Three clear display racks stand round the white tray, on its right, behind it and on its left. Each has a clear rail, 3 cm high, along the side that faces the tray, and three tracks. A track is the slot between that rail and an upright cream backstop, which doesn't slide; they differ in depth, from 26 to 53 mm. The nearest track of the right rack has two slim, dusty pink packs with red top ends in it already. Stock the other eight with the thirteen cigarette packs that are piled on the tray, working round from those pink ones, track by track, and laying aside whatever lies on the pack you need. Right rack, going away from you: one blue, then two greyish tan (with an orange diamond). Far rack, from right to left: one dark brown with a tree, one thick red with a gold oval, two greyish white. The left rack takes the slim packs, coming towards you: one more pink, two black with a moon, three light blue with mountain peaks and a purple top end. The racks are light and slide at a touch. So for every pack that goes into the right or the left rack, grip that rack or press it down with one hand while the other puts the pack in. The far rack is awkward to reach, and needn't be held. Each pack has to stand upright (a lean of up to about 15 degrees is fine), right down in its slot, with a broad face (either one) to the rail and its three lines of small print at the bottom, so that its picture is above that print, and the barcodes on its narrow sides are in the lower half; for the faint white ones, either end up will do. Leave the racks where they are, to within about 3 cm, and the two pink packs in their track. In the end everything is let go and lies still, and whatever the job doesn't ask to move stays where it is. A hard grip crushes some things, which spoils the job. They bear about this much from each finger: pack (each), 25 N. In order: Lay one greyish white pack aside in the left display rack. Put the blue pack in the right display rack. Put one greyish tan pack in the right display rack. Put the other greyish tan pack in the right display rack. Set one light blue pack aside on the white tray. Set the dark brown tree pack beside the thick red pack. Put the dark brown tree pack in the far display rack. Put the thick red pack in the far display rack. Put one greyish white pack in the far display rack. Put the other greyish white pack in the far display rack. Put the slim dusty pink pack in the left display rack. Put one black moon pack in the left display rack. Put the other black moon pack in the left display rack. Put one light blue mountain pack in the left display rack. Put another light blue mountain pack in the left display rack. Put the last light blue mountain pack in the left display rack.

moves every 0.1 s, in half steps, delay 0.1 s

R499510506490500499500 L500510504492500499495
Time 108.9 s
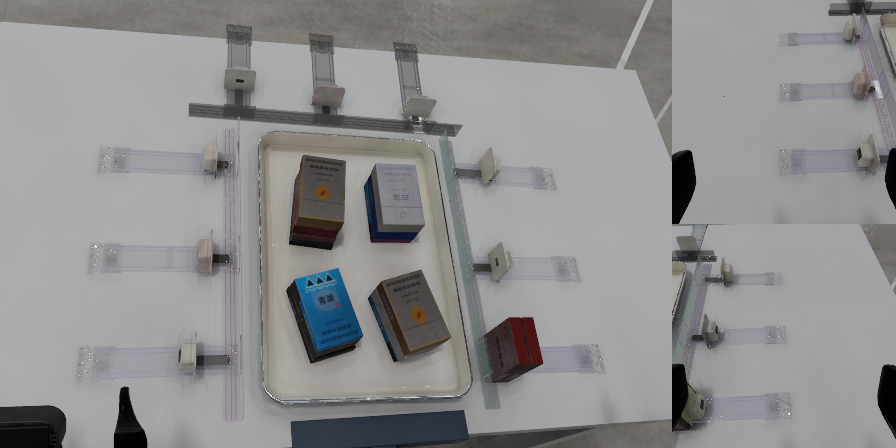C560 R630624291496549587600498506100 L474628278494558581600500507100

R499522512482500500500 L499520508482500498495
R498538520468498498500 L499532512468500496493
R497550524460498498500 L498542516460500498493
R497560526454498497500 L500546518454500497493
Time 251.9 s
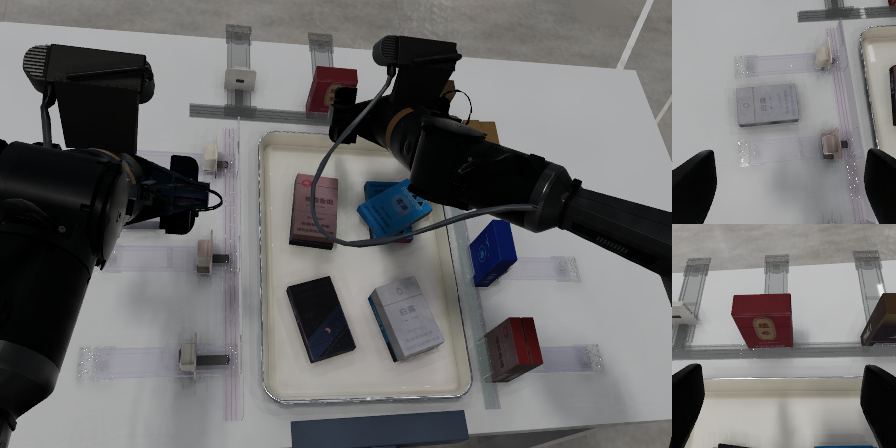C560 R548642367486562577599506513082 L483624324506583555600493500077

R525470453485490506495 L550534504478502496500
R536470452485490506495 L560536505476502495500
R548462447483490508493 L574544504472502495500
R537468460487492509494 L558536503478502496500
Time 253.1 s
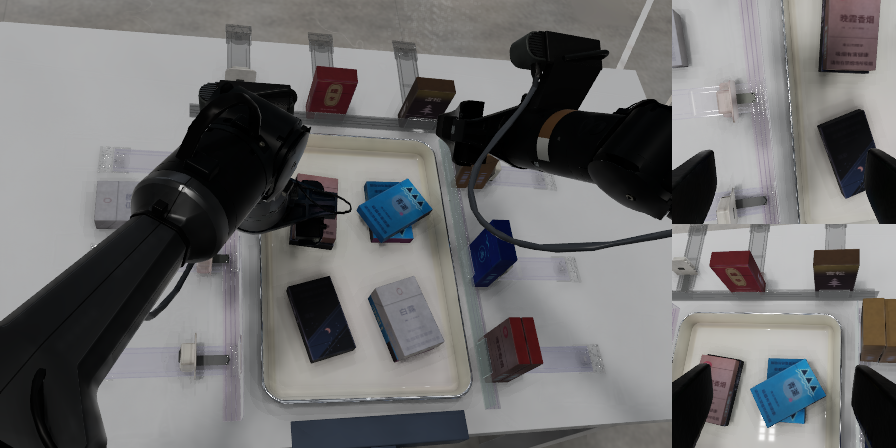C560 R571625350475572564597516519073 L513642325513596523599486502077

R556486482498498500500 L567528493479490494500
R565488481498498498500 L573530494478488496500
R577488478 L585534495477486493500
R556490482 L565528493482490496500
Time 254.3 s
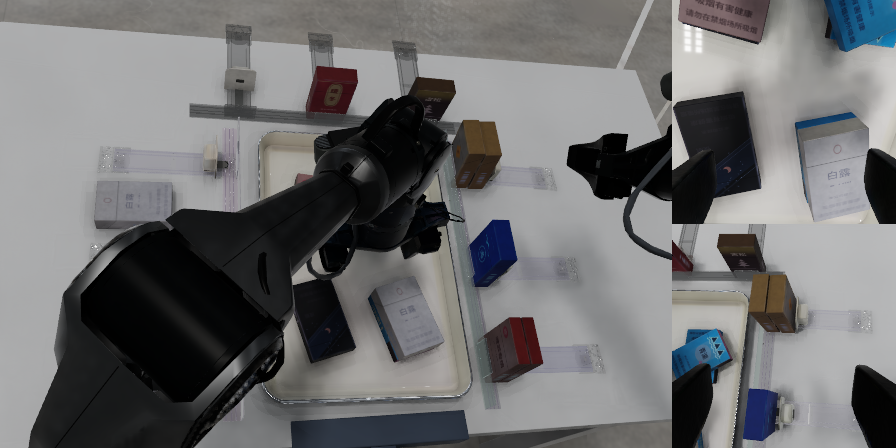C560 R604620342481574564598509518073 L546658325516599504595484527077

R543502475502500496500 L544532485487486505500
R537504476502500496500 L532530487489490507500
R533504478 L525530489489492507500
R528504481502500498500 L521526488491494507500
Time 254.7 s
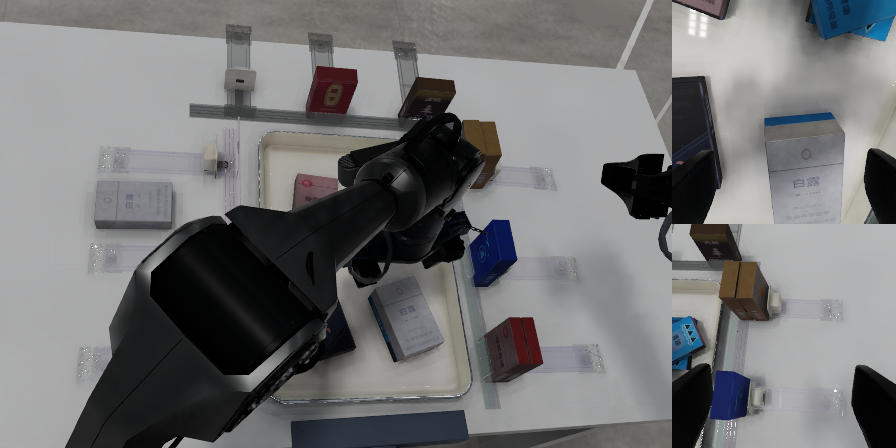C560 R612620338484575565598506518073 L552663324513599500593488535077

R522504484 L515522488493496505500
R518502486502500498500 L513518487493496505500
R513502487 L511516489493496505500
R513502489 L511514491493496505500
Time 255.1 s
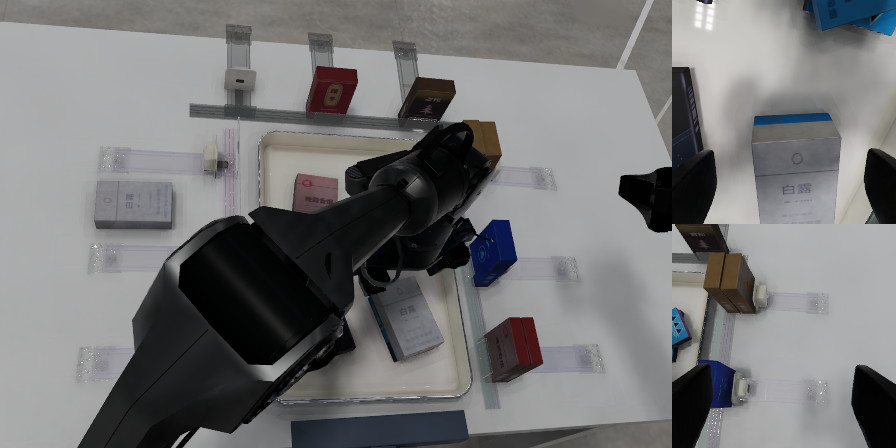C560 R616620335486575565598504518073 L555666324511599498592490538077

R513502489500500500500 L511514491493498505500
R511502489 L511514491495498506500
R507502493 L507512491
R502502496 L503508490
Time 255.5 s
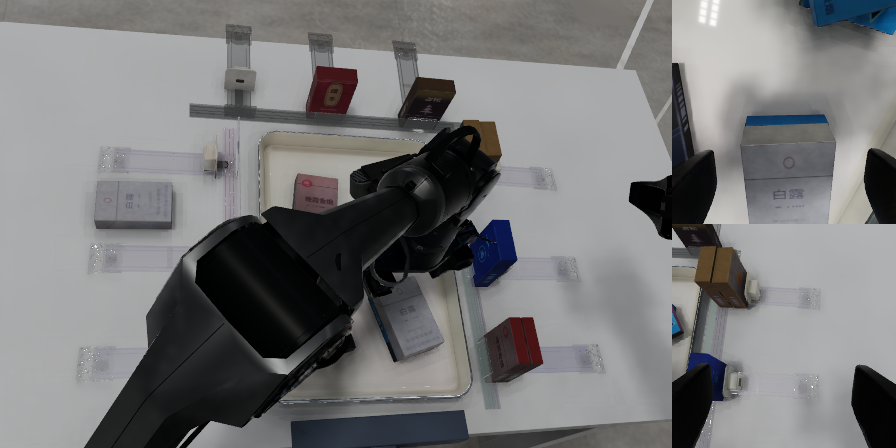C560 R619620334487575565598503517073 L556668323510599497592492540077

L503506490
L503504492
R496502500 L501504492
L501504492
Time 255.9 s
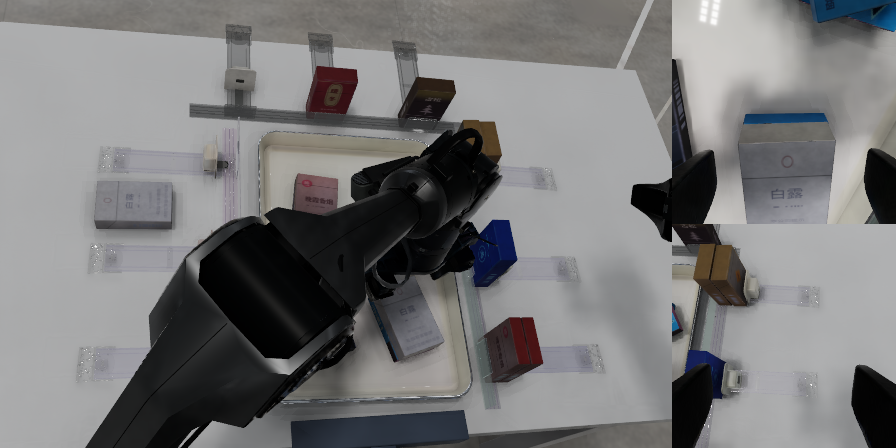C560 R619620333486575564598503518073 L557668323510599497591493540077

L501504494
L500502496
hold
hold
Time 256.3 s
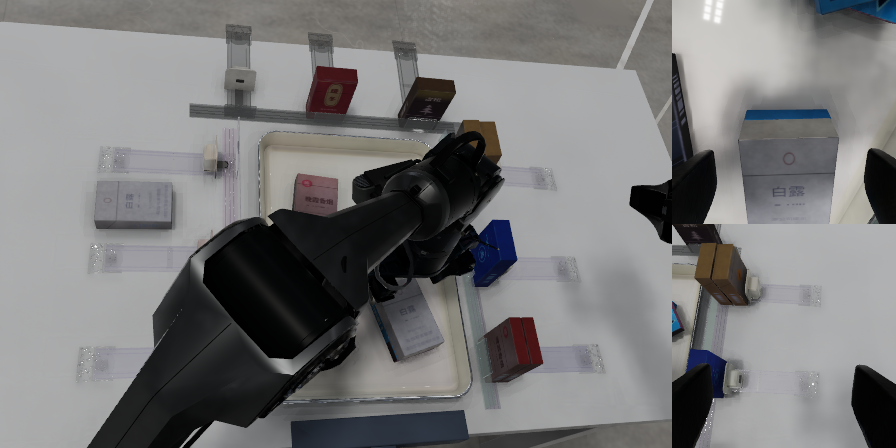C560 R619620333486575564598503518073 L557669322509600495592494540077

hold
hold
hold
L500518498498500502500
L503536494496500504500
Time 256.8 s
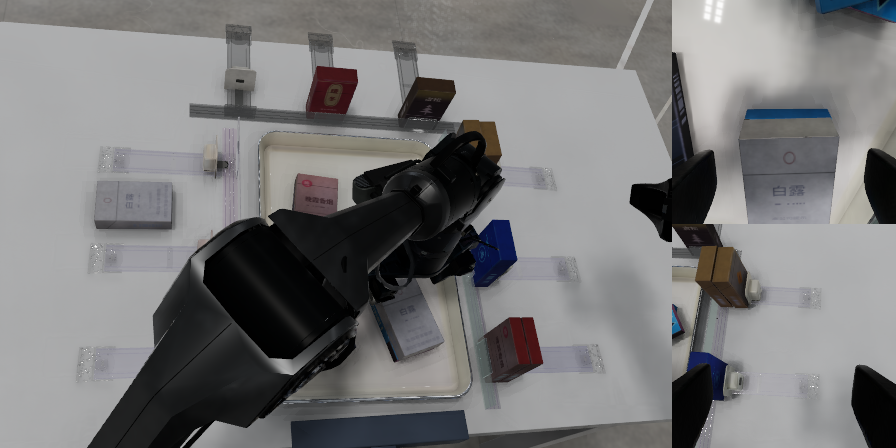C560 R619620334486575565598503518073 L557669322508600495592494540077

L503542494
L504538496
L502524498
L500514500
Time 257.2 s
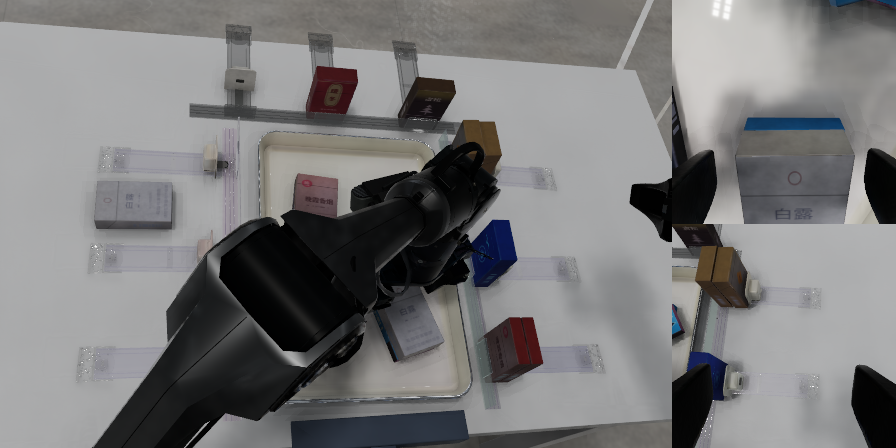C560 R619620334486575565598503518073 L557674321506600493592497540077

L500508498500500498495
L500506498500500498495
L498506498500500500493
L498506498500500500493
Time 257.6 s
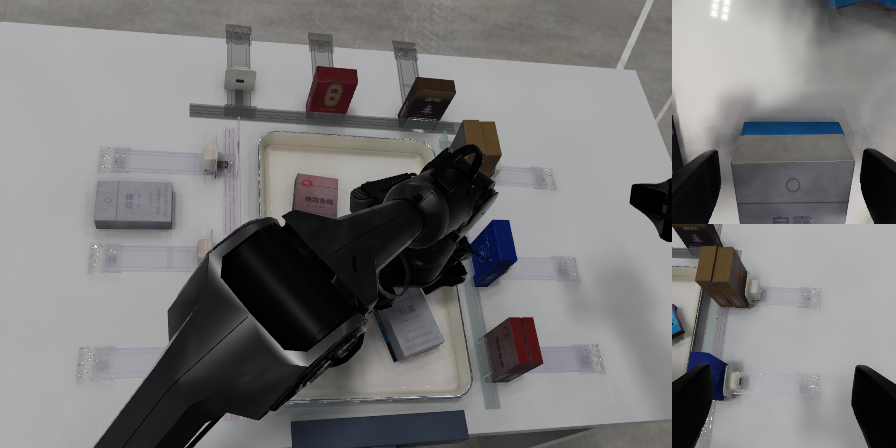C560 R619620334486575565598503518073 L557675321506600493592497540072

L498504498500500500493
L500502498500500500493
L500502500500500500493
L500500500500500500493
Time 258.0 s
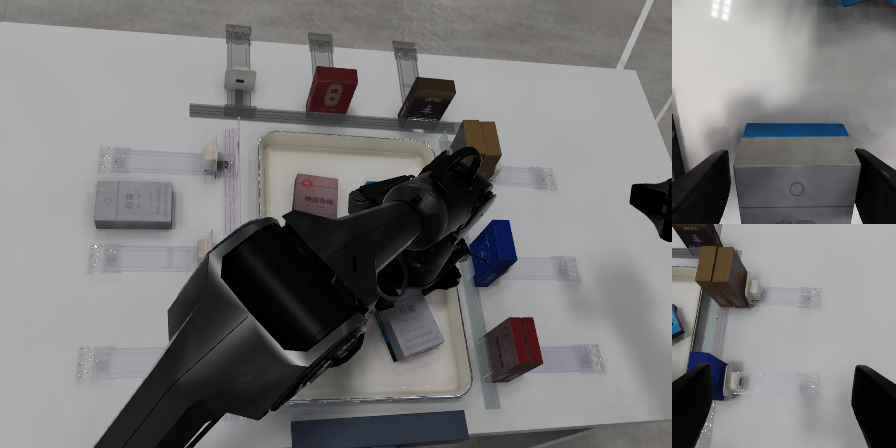C560 R619620334486575565598503518073 L556676321506600493592497540061

L500500500500500500493
L500500500500500500493
L500500500500500500493
L500500500500500500495
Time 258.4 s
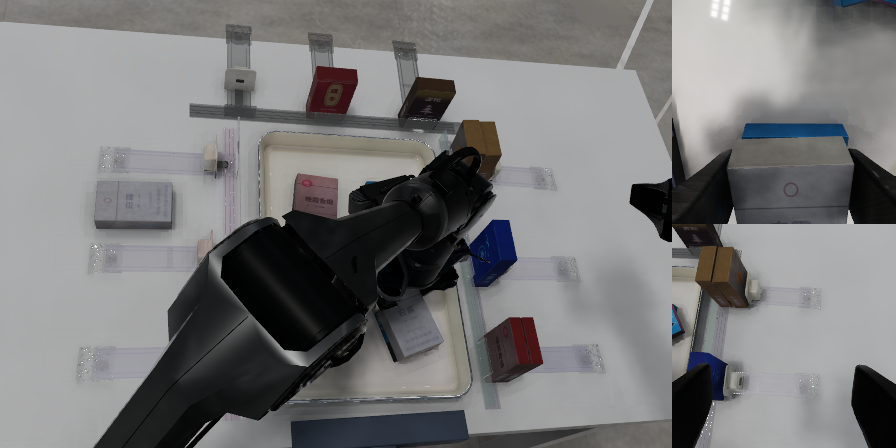C560 R619620334486575565598503518073 L556676321506600493592497540055

L500500500500500500495
L500478502502502496506
L502456504505504492500
L501446512514510485500
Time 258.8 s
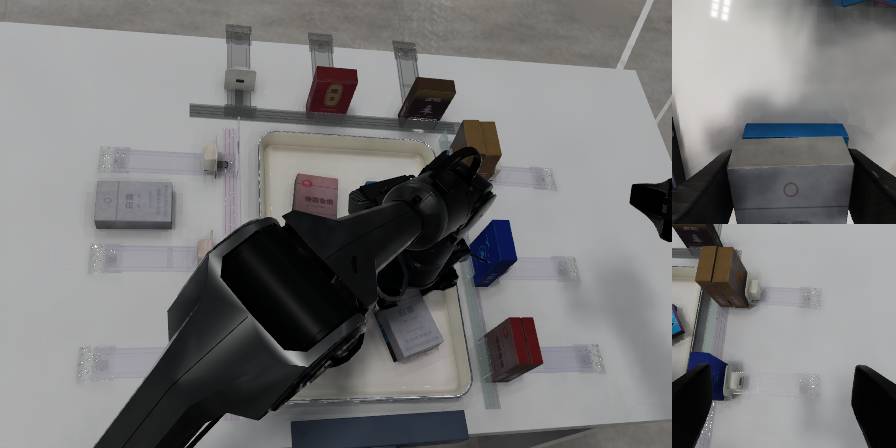C560 R619620334486575565598503518073 L556675321507600494592497540055

L502442520521518476500
L503450528527522471500
L504458535532526467500
L503464541534524468500
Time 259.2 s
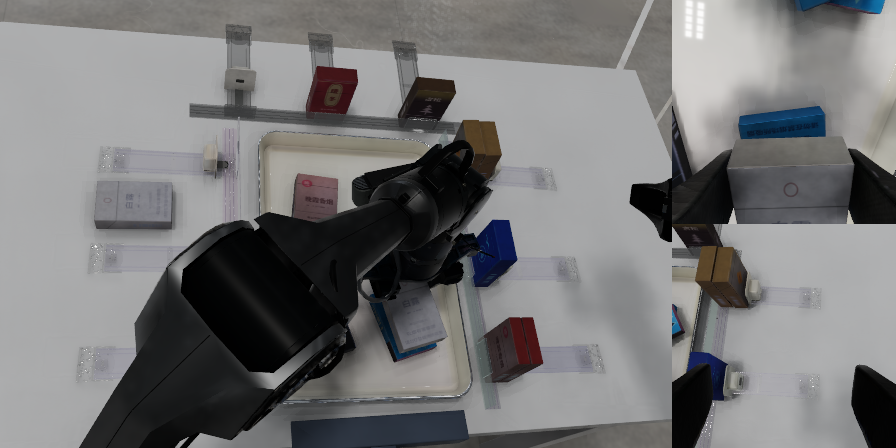C560 R619620334486575565598503518073 L557668323517599502594483529055

L505464545536524468500
L505462549538522466500
L504460553540522466500
L501456564542516468500
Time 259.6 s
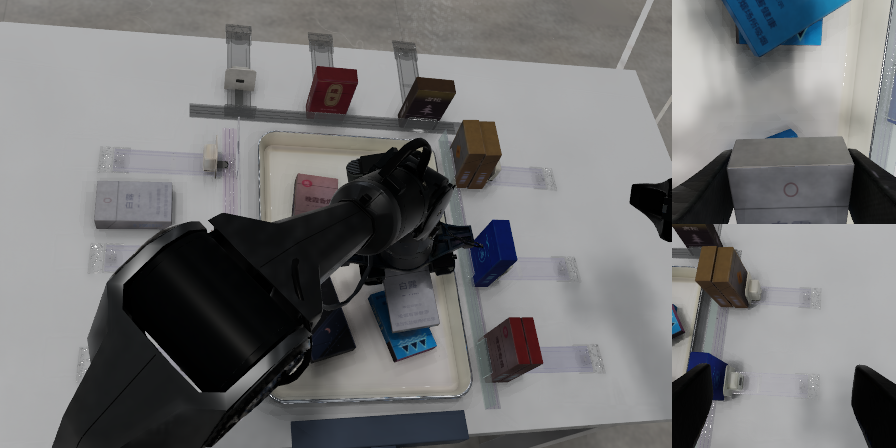C560 R619620334486575565598503518073 L558665329534593515593464510055

L498452574544510469500
L486452585545502473500
L478450592547496477500
L479458576538494484500
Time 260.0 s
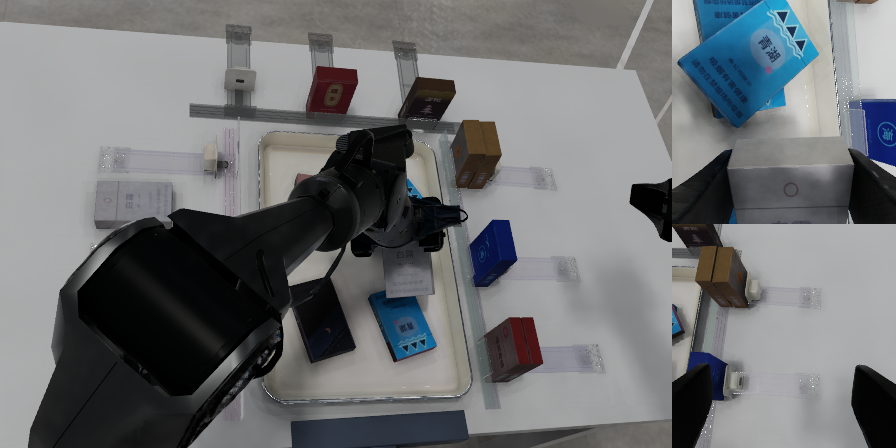C560 R619620334486575565598503518073 L558660339549581531586450495055

L469458575535490490500
L459460576535488494500
L455460575535486496500
L443462574534484502500
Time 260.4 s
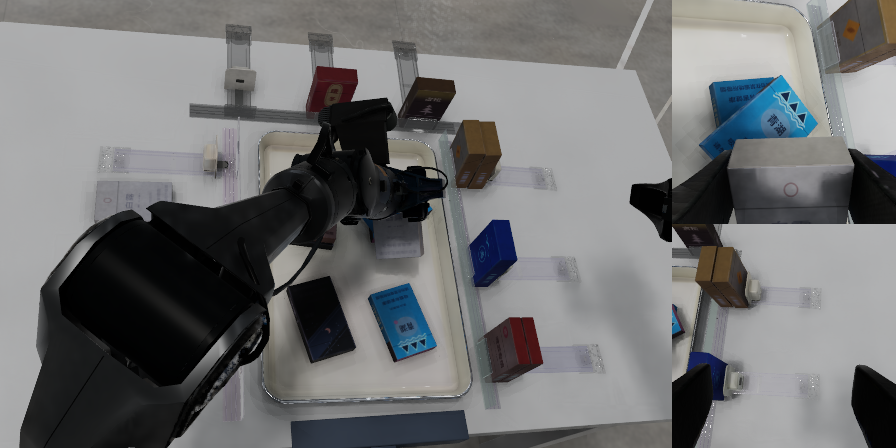C560 R619620334486575565598503518073 L554657350552572546584447489055

L436462571534480506500
L434464565531482508500
L427464560531480514500
L419464557530480517500
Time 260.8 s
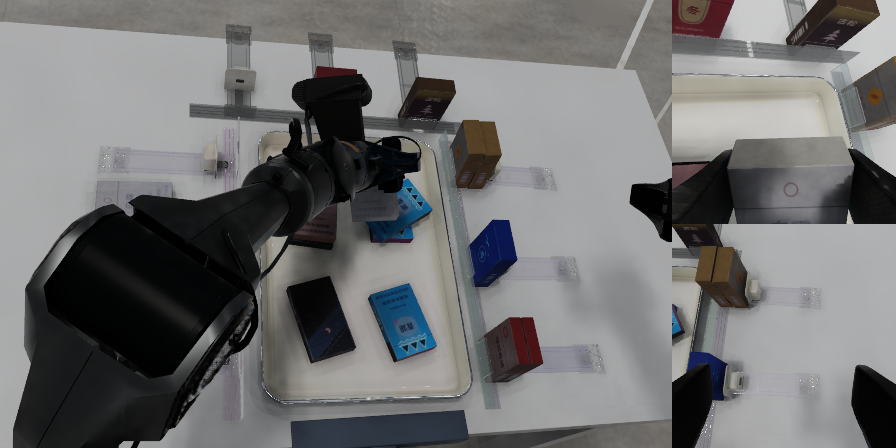C560 R619620334486575565598503518073 L545653360545565561587452488055

L424466550526480517500
L419466543524480521500
L411466536523478525500
L418468529519480524500
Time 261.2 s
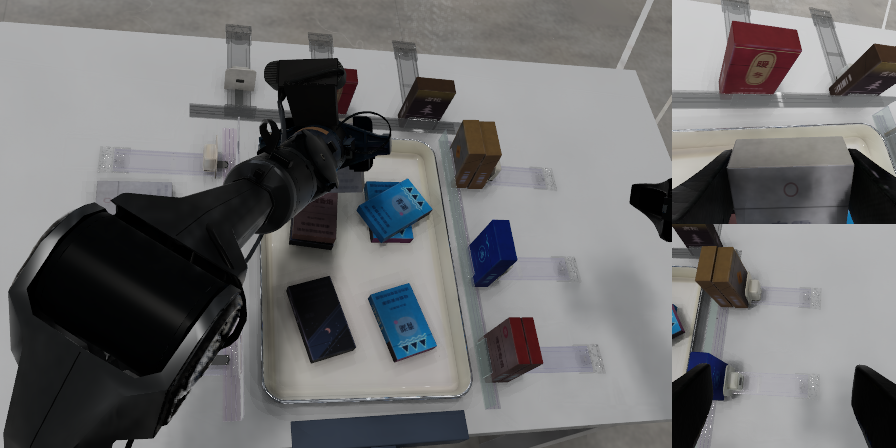C560 R619620334486575565598503518073 L533651367533561573592463489055

L417470525517480526500
L419470519515482526500
L422472513513482524500
L442476512510486517500
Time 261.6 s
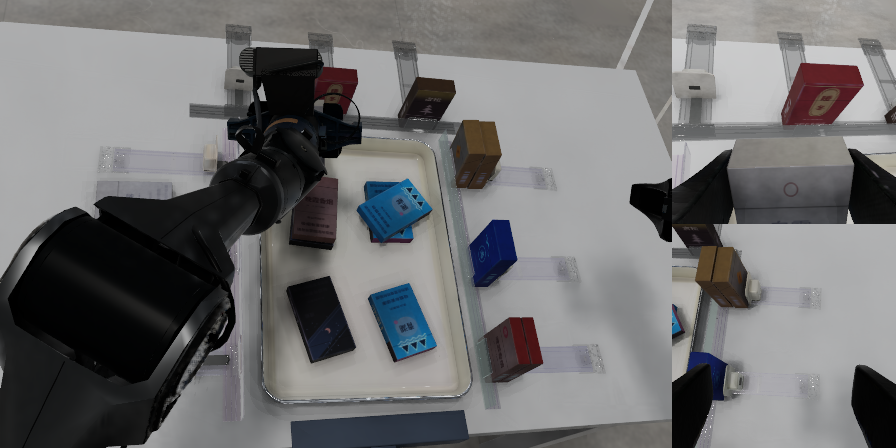C560 R619620334486575565598503518073 L522648370517558580597478495055

L451476507508490515500
L457476505507490513500
L457478503507490513500
L459478503505490511500
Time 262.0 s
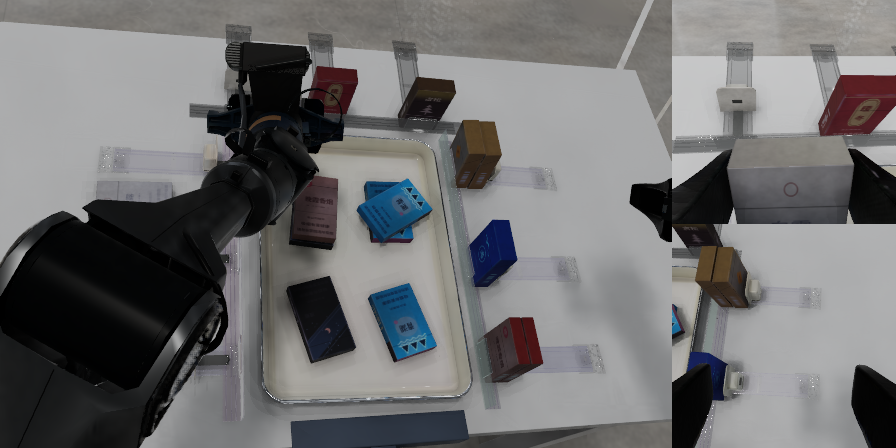C560 R619620334486575565598503518073 L515647370508557582599487499055

L464480502505492509500
L468480502505492509500
L470480503505492507500
L472480503505494509500
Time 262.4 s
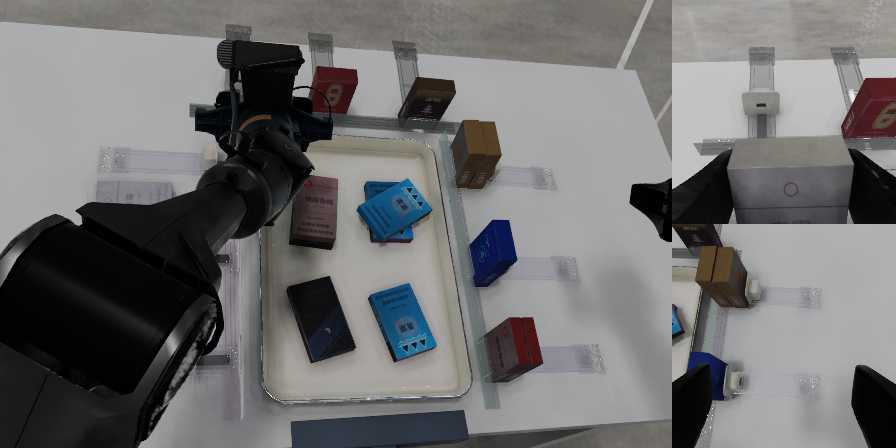C560 R619620334486575565598503518073 L511646370503556583600493502055

L472480503505494507500
L477482504504494502500
L483482504504494500500
L487484505
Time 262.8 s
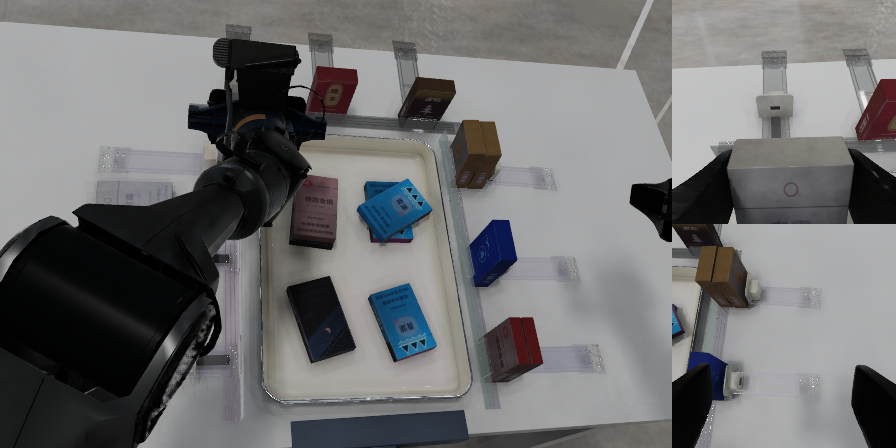C560 R619620334486575565598503518073 L509646370500556583600496503055

L487482505
L489482505
L489482505
L492486503
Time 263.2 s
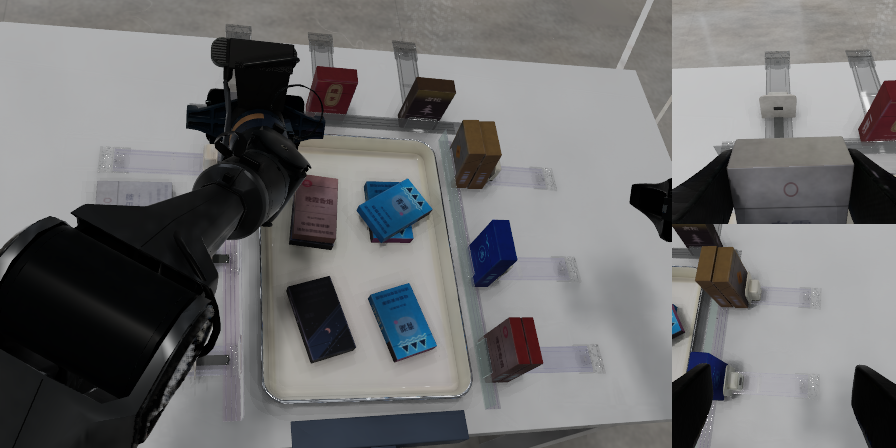C560 R619620334486575565598503518073 L508645370499556583600496504055

L494488503
L498492502
hold
hold
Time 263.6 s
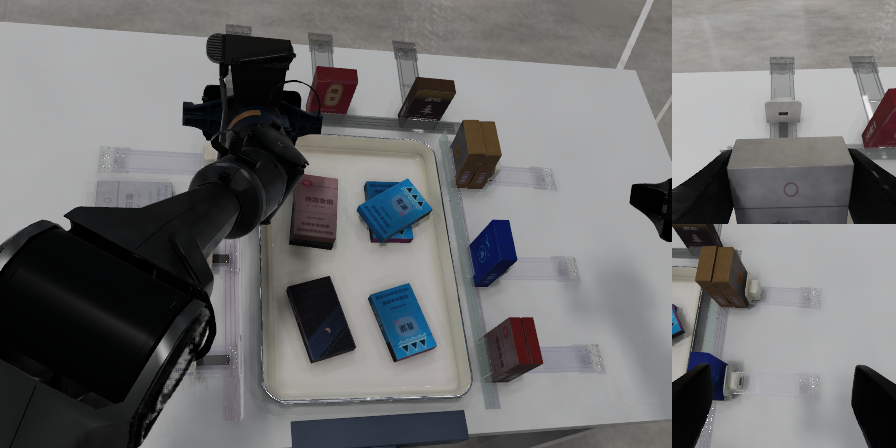C560 R619620334486575565598503518073 L507644370498555584600496505055

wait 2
L503490508508500503500
L504482515518498504500
L501484542530496505500
L503494565537494508500
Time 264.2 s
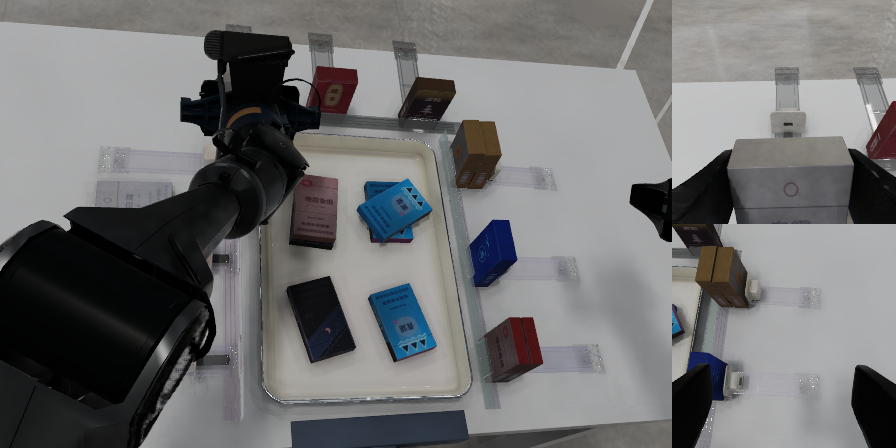C560 R619620334486575565598503518073 L506641372495550587600497507055

L503516579539496508500
L501528585539498508500
L501526563530500505500
L498524552530504503500
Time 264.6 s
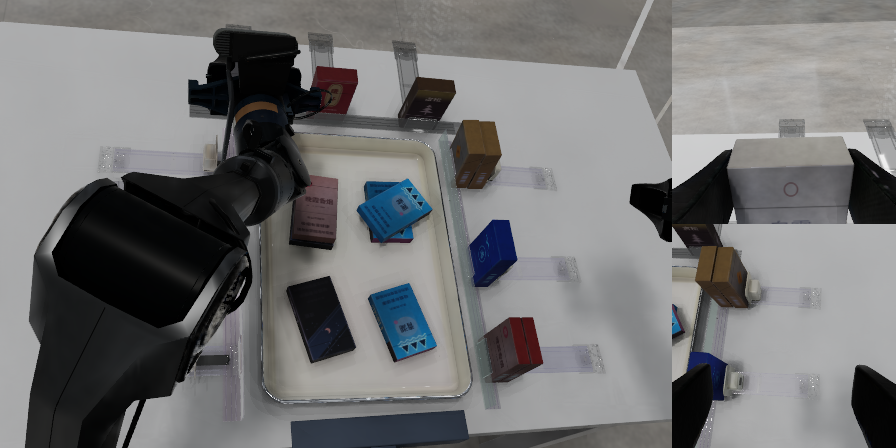C560 R619620334486575565598503518073 L506643384491531595600500509055

L497522546534506502500
L498518534534508502500
L502514518530510501500
L504518517518508500500
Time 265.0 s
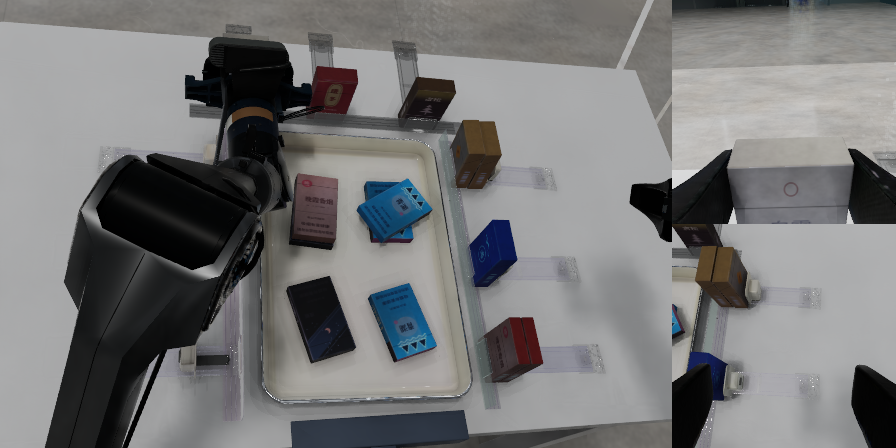C560 R619620334486575565598503518073 L504645390493514599600500507055

L504526519508506499500
L502538516
L503542510
L503540510
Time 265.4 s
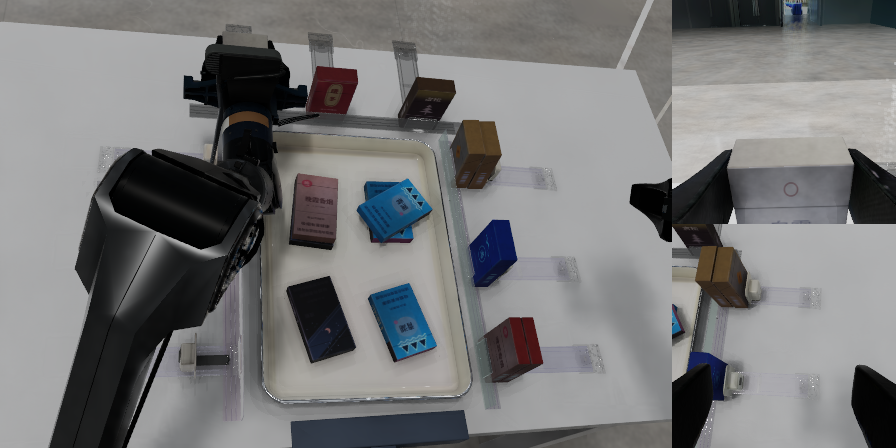C560 R619620334486575565598503518073 L504648393495509599600500505055

L505536513
L505528513
L503526512
L503524510
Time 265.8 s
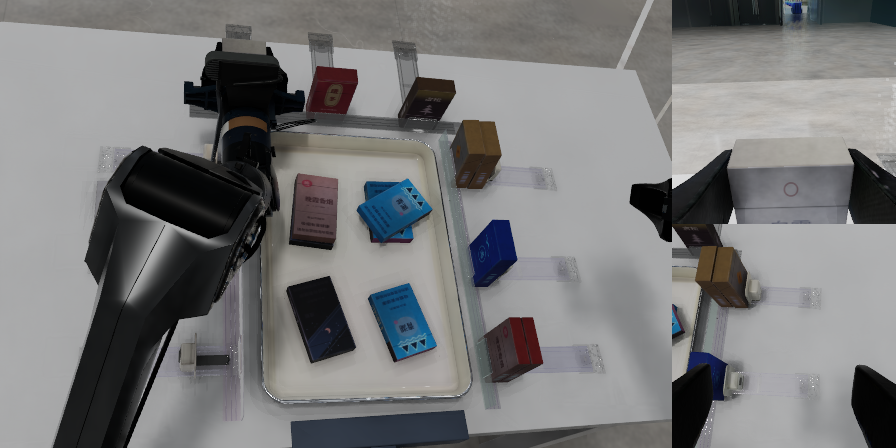C560 R619620334486575565598503518073 L504652395495509599600500505055

L503526510
L503522508
L503522506
L504522502
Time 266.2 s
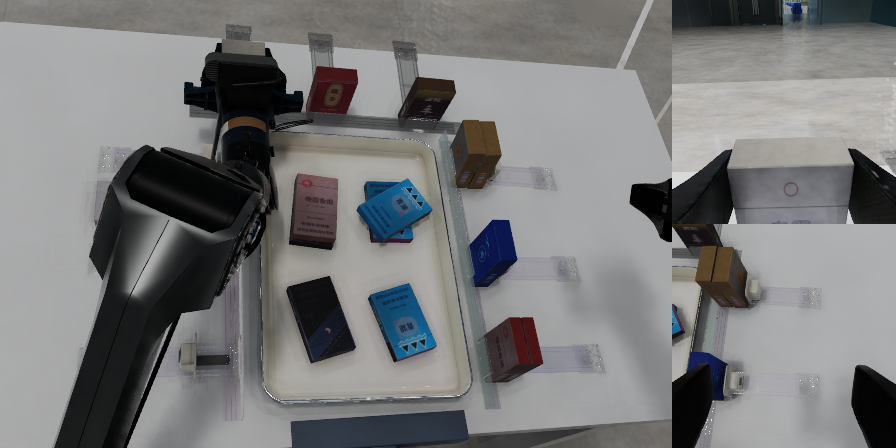C560 R619620334486575565598503518073 L504654396495509599600500505055

L504520500
L504516500
L504512500
L504510500
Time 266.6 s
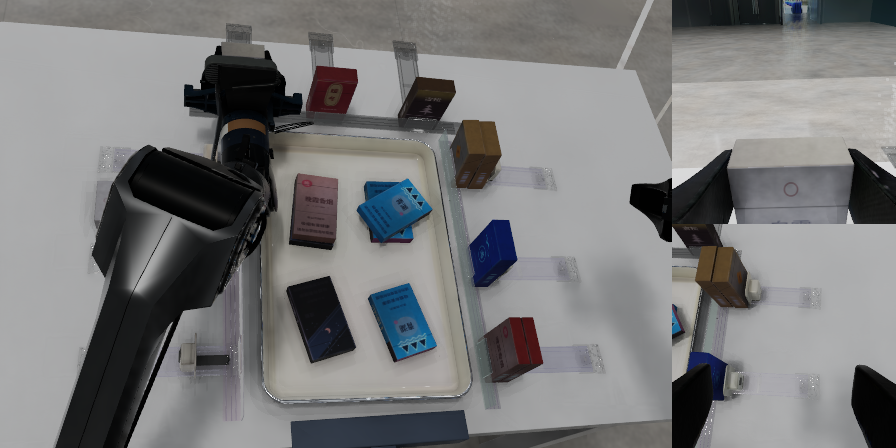C560 R619620334486575565598503518073 L504656396495509599600500505055

L504510500
L504510500
L504510500
L502506500
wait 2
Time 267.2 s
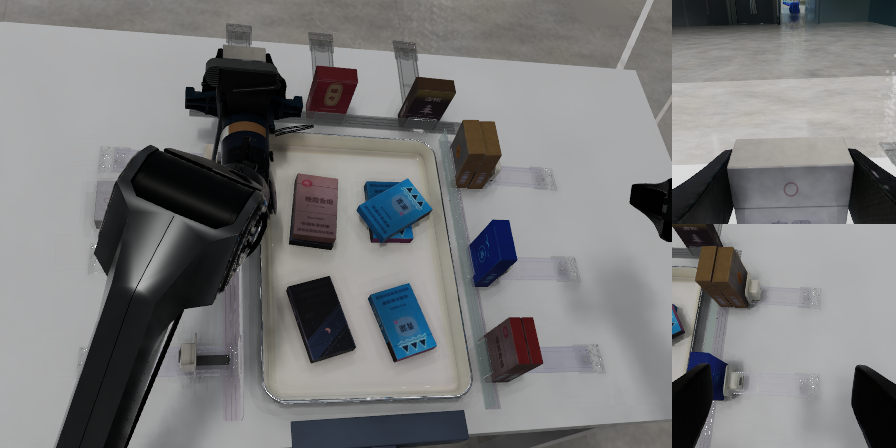C560 R619620334486575565598503518073 L505657396496509600600500504055

hold
L500504500
L500510500
L500510500498500500529
L500508500498500500529
L500506498498500500517
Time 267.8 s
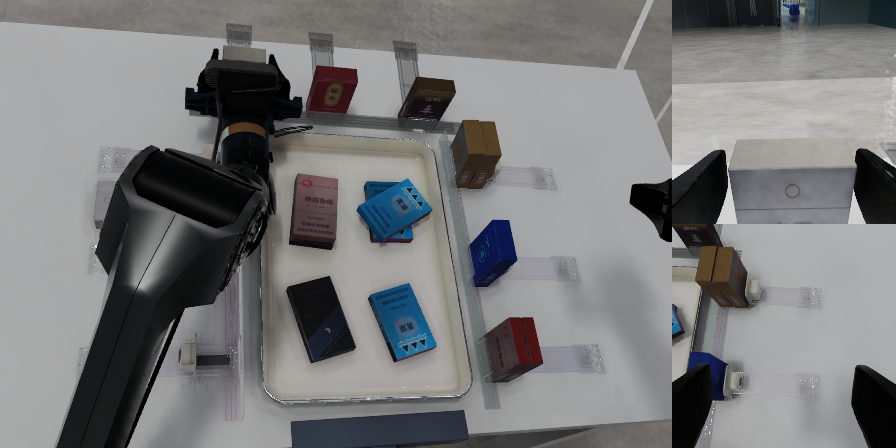C560 R619620334486575565598503518073 L504657396496508600600499504073

L500506498
L500506498
L500506498
L500506500
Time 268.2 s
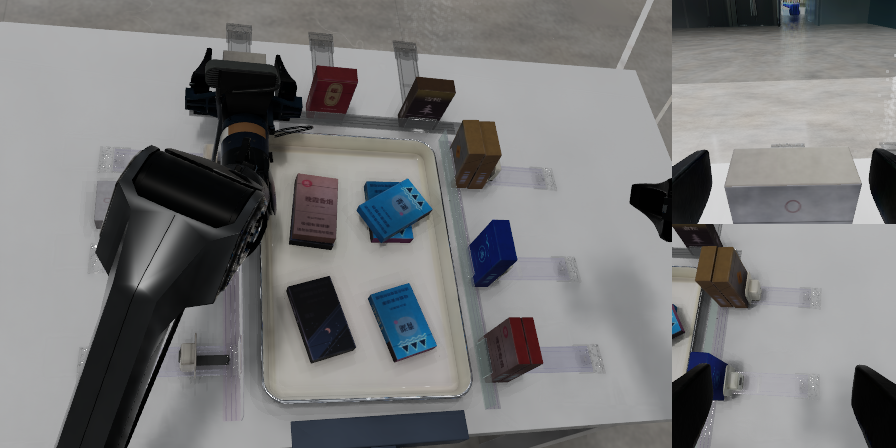C560 R619620334486575565598503518073 L504657396496508600600499504082

L503496476
L505486452
L504446442496508504500
L506404444495516508500
